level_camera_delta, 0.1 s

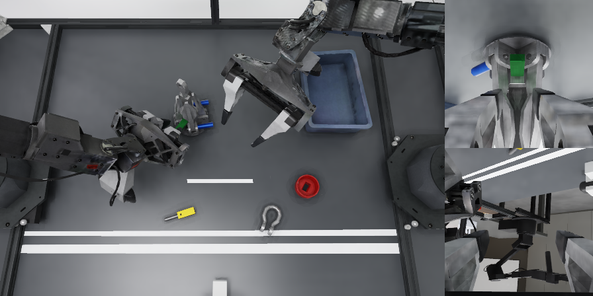R 27 500 183, -50 66 -56, 78 7 -62, 57. L -114 628 236, 36 77 53, -83 1 56, 25. Camera 704, -1 96 29, 100 1 0

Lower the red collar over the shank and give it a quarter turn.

R528526480504504494501 L500500500500500500499
